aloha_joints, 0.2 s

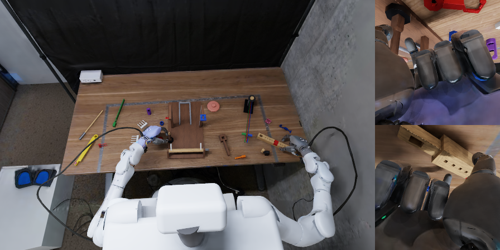R joints -88 -56 24 -74 -19 22 14, 432 -586 25, 14 22 -97, -86 51 -1, 48, tips -65 -138 237, -63 -197 238, -27 -148 137, -6 -149 133, 15 -156 127. L joints 69 31 9 -112 43 -3 -24, 494 106 63, 6 -50 -86, 100 7 3, 23, tips -52 156 228, -52 186 228, -23 156 128, -4 159 124, 14 165 116. Camera -113 17 1304, 48 -2 -87, -4 -100 0
[1.196, 0.534, 0.151, -1.954, 0.747, -0.052, -0.424, 0.25, -0.052, 0.156, 0.228, -0.052, 0.186, 0.228, -0.023, 0.156, 0.128, -0.004, 0.159, 0.124, 0.014, 0.165, 0.116, -1.539, -0.969, 0.425, -1.287, -0.326, 0.381, 0.244, 0.51, -0.065, -0.138, 0.237, -0.063, -0.197, 0.238, -0.027, -0.148, 0.137, -0.006, -0.149, 0.133, 0.015, -0.156, 0.127]

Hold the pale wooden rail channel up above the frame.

[1.196, 0.534, 0.151, -1.954, 0.747, -0.052, -0.424, 0.28, -0.052, 0.156, 0.228, -0.052, 0.186, 0.228, -0.023, 0.156, 0.128, -0.004, 0.159, 0.124, 0.014, 0.165, 0.116, -1.522, -0.964, 0.402, -1.271, -0.336, 0.386, 0.233, 0.49, -0.065, -0.138, 0.237, -0.063, -0.197, 0.238, -0.027, -0.148, 0.137, -0.006, -0.149, 0.133, 0.015, -0.156, 0.127]
